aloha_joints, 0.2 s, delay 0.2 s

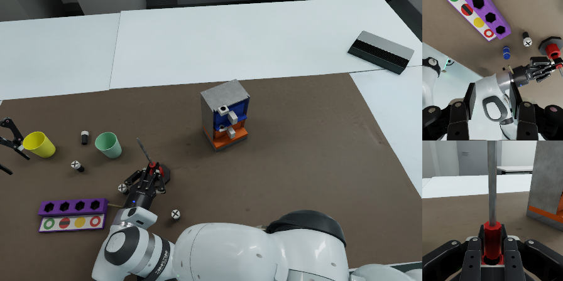R joints 60 46 10 -87 -93 94 133, 493 155 92, 95 -29 -13, -29 -96 1, 22. L joints -24 -4 34 -103 -16 76 -36, 438 442 293, -33 -38 -86, 76 -65 0, 44. Camera 145 -5 810, 51 -5 -86, -10 -99 0
[-0.422, -0.064, 0.591, -1.791, -0.278, 1.325, -0.635, 0.50, 1.048, 0.809, 0.170, -1.518, -1.619, 1.640, 2.316, 0.25]

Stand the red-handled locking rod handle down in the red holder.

[-0.422, -0.064, 0.591, -1.791, -0.278, 1.325, -0.635, 0.49, 1.049, 0.850, 0.166, -1.487, -1.623, 1.643, 2.331, 0.00]
